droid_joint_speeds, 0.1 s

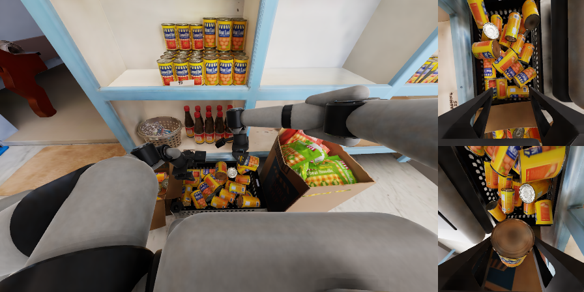R joints -66 11 -80 -75 0 67 -79, 464 -55 -264, -29 -16 -94, 94 -20 -26, 64. L joints 4 73 -13 -140 -4 28 -62, 405 163 -283, 6 -43 -90, -100 3 -8, 67. Torso joints 21. Base. Camera 63 61 234, 70 -1 -72, -1 -100 1

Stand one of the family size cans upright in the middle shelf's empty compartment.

[-0.23, 0.22, 0.08, -0.31, 0.09, 0.10, 0.00, 0.74, -0.13, -0.11, -0.08, 0.01, -0.23, -0.11, -0.08, 0.27, 0.000, 0.000, 0.000, 0.00]
